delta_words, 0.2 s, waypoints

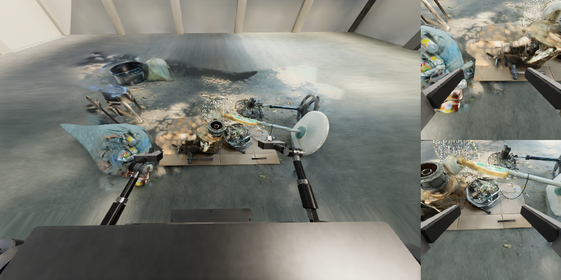R 415 735 565, -1 65 76, 100 1 0, 82. L -420 776 492, -1 67 74, 100 0 2, 82. Base. Camera 1239, 0 78 62, 100 1 0

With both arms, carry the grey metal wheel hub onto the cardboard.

L right 0 tipaway 0 B509496502
